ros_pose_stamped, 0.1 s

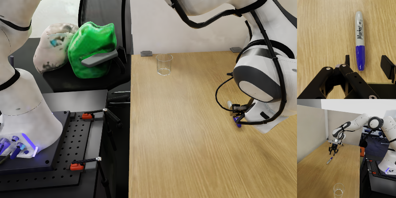R 694 -10 62, 8 57 -82, 99 -15 -1, 56. Camera 336 -451 523, 6 77 -64, 100 -8 -2
pose: {position: {x: 0.6935, y: -0.0102, z: 0.0623}, orientation: {x: -0.722, y: -0.622, z: -0.227, w: 0.201}}
gripper: {position: 0.0560}

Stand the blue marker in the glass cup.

pose: {position: {x: 0.6954, y: -0.0027, z: 0.0391}, orientation: {x: -0.719, y: -0.627, z: -0.227, w: 0.198}}
gripper: {position: 0.0557}
